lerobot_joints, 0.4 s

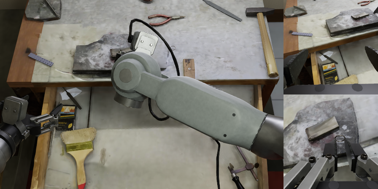R joints 17 79 -56 70 129 -3 64, 719 65 56, 65 8 -75, -19 -94 -27, 17. L joints 5 -7 44 -121 -88 12 -22, 558 269 111, 84 -23 -50, -26 -96 0, 84. Camera 117 -9 859, 52 5 -85, 2 -100 -5
{"right_j1.pos": 16.8, "right_j2.pos": 78.9, "right_j3.pos": -56.0, "right_j4.pos": 70.3, "right_j5.pos": 129.4, "right_j6.pos": -3.5, "right_j7.pos": 63.5, "right_grip.pos": 17, "left_j1.pos": 5.4, "left_j2.pos": -7.3, "left_j3.pos": 43.6, "left_j4.pos": -120.6, "left_j5.pos": -88.0, "left_j6.pos": 12.5, "left_j7.pos": -22.3, "left_grip.pos": 83}

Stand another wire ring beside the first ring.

{"right_j1.pos": 18.4, "right_j2.pos": 79.4, "right_j3.pos": -63.2, "right_j4.pos": 71.9, "right_j5.pos": 120.2, "right_j6.pos": -8.6, "right_j7.pos": 57.3, "right_grip.pos": 12, "left_j1.pos": 5.4, "left_j2.pos": -7.3, "left_j3.pos": 43.6, "left_j4.pos": -120.6, "left_j5.pos": -88.0, "left_j6.pos": 12.5, "left_j7.pos": -22.3, "left_grip.pos": 84}
